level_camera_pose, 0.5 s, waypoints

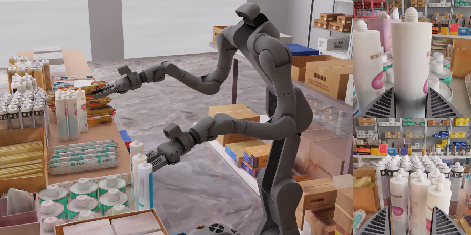R -407 616 2026, -91 26 -33, -34 1 94, 65. L -137 697 1360, -78 26 -58, -59 1 80, 47. Base. Camera 825, 0 34 94, 100 0 0
R398654756409526467466501594065 L466674590422526442441501580047 B500500500

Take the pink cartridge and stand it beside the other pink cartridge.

R395659769407527477476500597067 L466674590422526442441501580034
